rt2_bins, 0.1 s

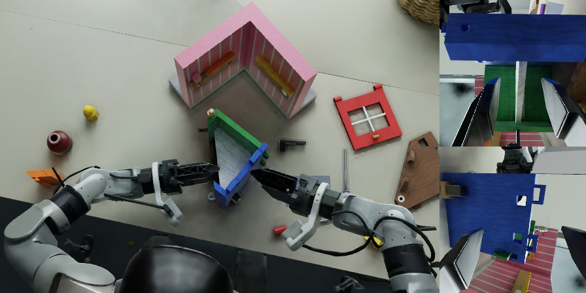R 237 -75 137, 18 93 -31, 5 31 95, 82. L 245 13 79, 33 -94 0, 0 0 -100, 42. Camera 77 -32 936, 25 5 -97, 20 -98 0

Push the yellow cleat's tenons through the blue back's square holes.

0 128 128 128 128 128 128 2 127 131 128 128 128 128 122
